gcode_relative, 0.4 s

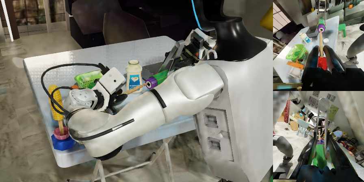R 222 -115 197, 10 99 1, 90 -10 42, 34. L 265 58 145, 8 -94 -32, -90 6 -43, 9. Camera -261 594 571, 58 -66 -48, -75 -66 0

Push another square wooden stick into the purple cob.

T1 G91 G1 X0.2 Y0.0 Z0.3 A0.0 B0.0 C0.0 S0.0
T2 G91 G1 X-0.7 Y-10.7 Z0.0 A0.0 B0.0 C0.0 S0.0
